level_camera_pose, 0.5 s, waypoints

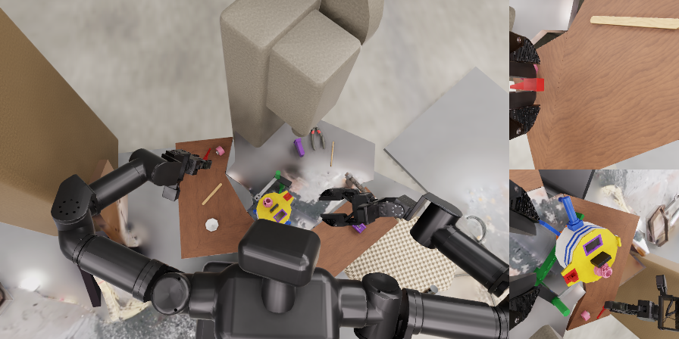R 228 1094 247, -77 62 13, -12 -34 93, 44. L -185 1241 459, 27 88 40, -91 9 41, 14. Camera 1302, 1 95 32, 100 -1 0
R557773312423562513488466593044 L454810365527588540409509541014

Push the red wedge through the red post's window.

R524764313425564517461437567030 L465790344556579524425537554000
